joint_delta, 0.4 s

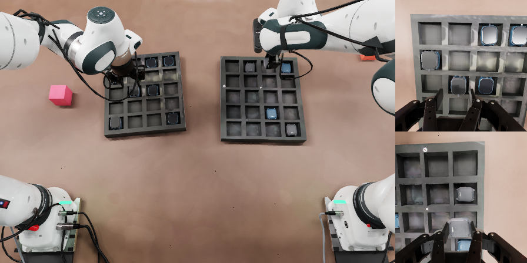R joints 39 25 -15 -116 14 140 -74, 543 -267 87, -2 4 -100, 100 -2 -2, 45. L joints -16 13 -15 -133 8 145 -43, 447 266 95, -1 1 -100, 11 -99 -1, 57. Camera -91 3 1028, 34 1 -94, 0 -100 -1

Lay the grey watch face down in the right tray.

R508527487519479503516460 L499518502492506532505501
